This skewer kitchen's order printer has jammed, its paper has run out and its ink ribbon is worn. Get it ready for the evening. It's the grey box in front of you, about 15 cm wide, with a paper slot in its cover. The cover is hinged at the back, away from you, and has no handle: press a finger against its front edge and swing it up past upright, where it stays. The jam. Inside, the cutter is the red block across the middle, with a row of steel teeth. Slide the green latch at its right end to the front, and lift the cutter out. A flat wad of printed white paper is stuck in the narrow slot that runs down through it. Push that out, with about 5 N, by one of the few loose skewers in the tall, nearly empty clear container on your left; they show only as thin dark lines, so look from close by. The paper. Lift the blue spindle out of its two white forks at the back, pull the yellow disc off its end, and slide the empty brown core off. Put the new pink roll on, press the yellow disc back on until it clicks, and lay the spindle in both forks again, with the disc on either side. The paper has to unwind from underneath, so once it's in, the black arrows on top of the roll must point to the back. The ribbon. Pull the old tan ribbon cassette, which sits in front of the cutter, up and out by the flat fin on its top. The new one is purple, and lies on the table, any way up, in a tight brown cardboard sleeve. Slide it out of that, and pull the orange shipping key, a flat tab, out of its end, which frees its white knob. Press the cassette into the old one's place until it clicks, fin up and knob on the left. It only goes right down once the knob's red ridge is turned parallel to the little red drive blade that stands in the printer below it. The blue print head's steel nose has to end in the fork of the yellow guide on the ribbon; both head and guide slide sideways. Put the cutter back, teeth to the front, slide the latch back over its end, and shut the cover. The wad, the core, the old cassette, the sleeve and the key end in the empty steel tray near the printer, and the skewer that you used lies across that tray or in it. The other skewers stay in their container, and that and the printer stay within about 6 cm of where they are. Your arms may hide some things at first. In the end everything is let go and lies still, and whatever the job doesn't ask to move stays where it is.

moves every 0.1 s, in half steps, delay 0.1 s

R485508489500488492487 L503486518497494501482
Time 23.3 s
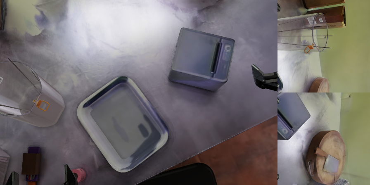C579 R574690312460555573587499549107e594688200 L446691251488526596599501512107e464650119

R469516480500478481487 L508474534495488503483
R463524472499474477478 L513458546495488503470e461546525
R461522471498472479485 L515456547495488503480e445556535
R463524472498472479478e566470496 L518454550497492503471
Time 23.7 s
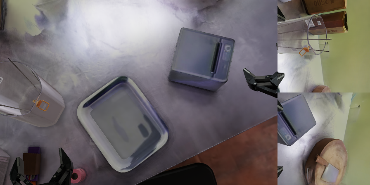C579 R569693308456560567579489561087e602685198 L447688257478532592598504521080e462657122

R462520473501472477485e566468504 L518456550499492502480
R462522469499470477478 L512458550499490504474e483590581
R461522471499470477485 L509460551499490502483e478592598
R461522471499472477479 L505462556501494503480
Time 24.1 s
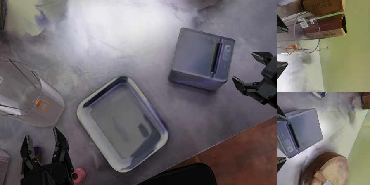C579 R561697303454567559563477575061e613679199 L449682265470536589595508529047e458672135

R461520471500472479485 L502466555501494503487
R460520473500472479479 L496474553501494503487
R462520475501472477485 L495480555502496501492e494546599
R460518475501470477479 L490492551500496500494e482532583
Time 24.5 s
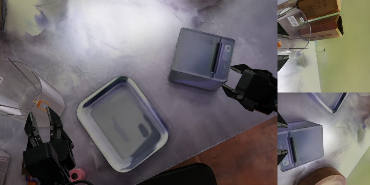C579 R553702297455575549540468586033e623673208 L450678276466537587594509533026e458686156

R460516475500472479485 L479494548
R476508484500484487491e509492538 L487496529
R489500494501492496500e497504510 L490500524
L490504526e469502526
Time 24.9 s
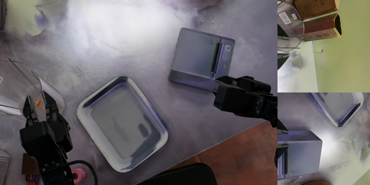C579 R548704294457579543526465590018e627670216 L447677283465536586594510534024e456690167

L488506526e461500525
L484500516
L491500514
L493502515
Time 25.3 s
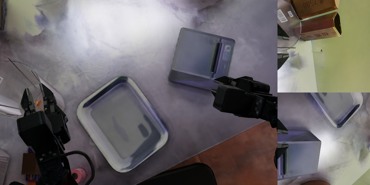C579 R548704294456579543525465590018e627671216 L445678287465536586594510534024e451690171

L494504513e471496512
L496502511e465494510
Re492510493 L490500512
Re490510493 L493500510
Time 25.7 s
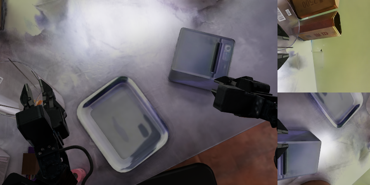C579 R548704294457579543525465590018e627671216 L445678289465536586594510534024e447690173

L494502511
L495502509e475494505
L498500506e476494503
hold
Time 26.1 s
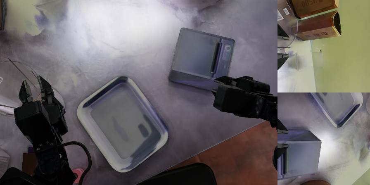C579 R548704294457579543525465590018e626672215 L444678291465536586593510534024e445690175

hold
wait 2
R491528503
R483556507
R479568506
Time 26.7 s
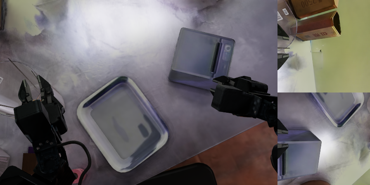C579 R547708294457579544525464590018e625673214 L444678291465536586593510534024e444690175

R480566510
R478566516498498499500
R486548512
R497518516
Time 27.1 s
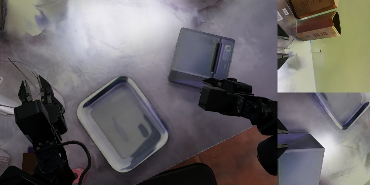C579 R544721297457579543525465590018e621676213 L444678291465536586593510534024e444690175

R503502524
R502496520
R501496511
R504468514
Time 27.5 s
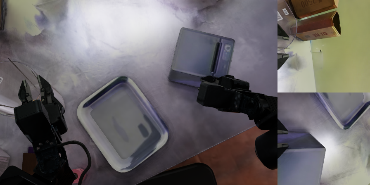C579 R543723299456580541524466591017e620677216 L444678291465536586593510534024e444690175

R505440518
R506424529
R508424536
R513426546506502500500
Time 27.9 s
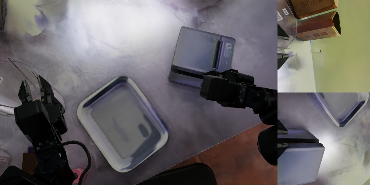C579 R544712301456580540524468592017e621676222 L444678291465536586593510534024e444690175

R515428553506502500500
R518434562506502500500
R521438567506502500500
R524450570505504497500
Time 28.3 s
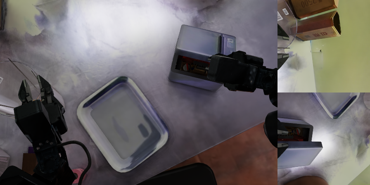C579 R545701308455580540523467592017e621674230 L444678291465536586593510534024e444690175

R526458571505506497500
R525468573
R524476570
R524484570
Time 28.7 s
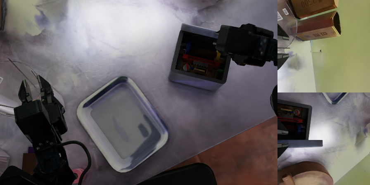C579 R549693321456579543524464590017e621671240 L444678291465536586593510534024e444690175

R524490570
R524498570
R522504570
R510490516491500501500
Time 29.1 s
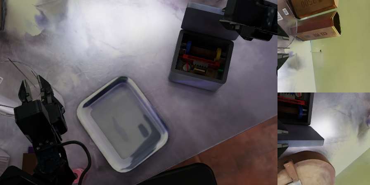C579 R554692337457579543525464590018e620669246 L444678291465536586593510534024e444690175

R498472460486500504500
R496472461492500504500
R503498457486500506500
R507524439472500508500
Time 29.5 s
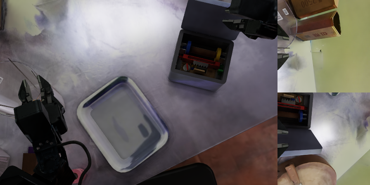C579 R554690329454582535525475593018e620668247 L444678291465536586593510534024e444690175

R507518458480500504500
R508524463482500505500
R507534450477500507500
R506532456480500504500
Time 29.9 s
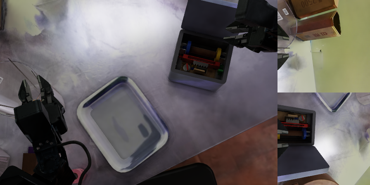C579 R555694321451584523526489596018e621668244 L444678291465536586593510534024e444690175

R503544478489500503500
R499558489493500502500
R499564489493502502500
R499540491
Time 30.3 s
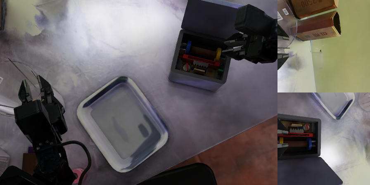C579 R555704317449585516526497597018e621671240 L444678291465536586593510534024e444690175

R499534496
R500534500
R498534499
R498528499
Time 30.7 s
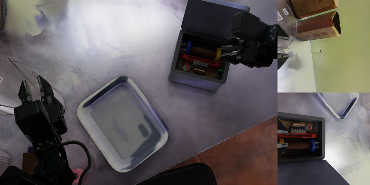C579 R555711316449585516526498596018e620673237 L444678291465536586593510534024e444690175

R498522499
R498518499
R498514499
R498512499
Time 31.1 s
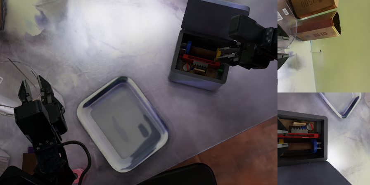C579 R555715317449584515526498596018e619674236 L444678291465536586593510534024e444690175

R500512500
R500512500
R498512499
R498508499
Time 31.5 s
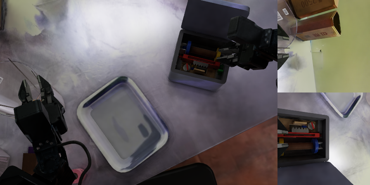C579 R555717317449584515526498596018e619675236 L444678291465536586593510534024e444690175

R499504497
hold
hold
hold
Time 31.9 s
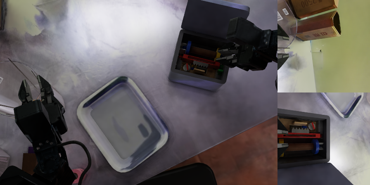C579 R555718317449585515526499596018e618675235 L444678291465536586593510534024e444690175

hold
R500514500
R503528499
R504538495
R504538495
R498524487
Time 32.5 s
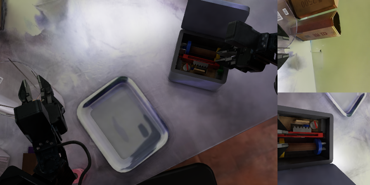C579 R555723317449584516526498596018e618676233 L444678291465536586593510534024e444690175

R495510477
R493502475
R496502478
R497500484
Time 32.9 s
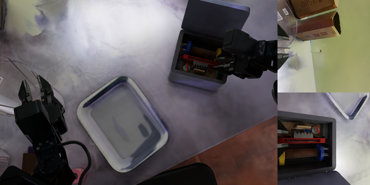C579 R554725313449585515526498597018e618676231 L444678291465536586593510534024e444690175

R499500491
R499500496
R496492505
R491484514
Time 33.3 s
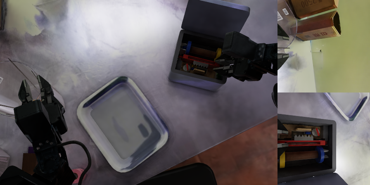C579 R554724312449585516526498596017e618677230 L444678291465536586593510534024e444690175

R492486512
R498494508
hold
hold
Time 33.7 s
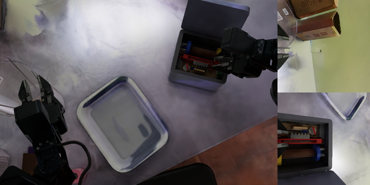C579 R553723313449584515526498596017e617677233 L444678291465536586593510534024e443690176

hold
R489502507 L494508513
R479502512 L490514524
R482500511 L492512518
R489504509 L495510515e481494509
R494510506 L495510517e479494508
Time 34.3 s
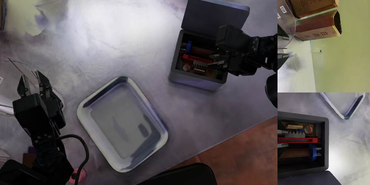C579 R550723315449585515526499597017e616677235 L442680295465536586593510534024e442689177

R492510504 L493510517
R492506504 L496506511
R495502503 L498502506
R497504503 L498502506
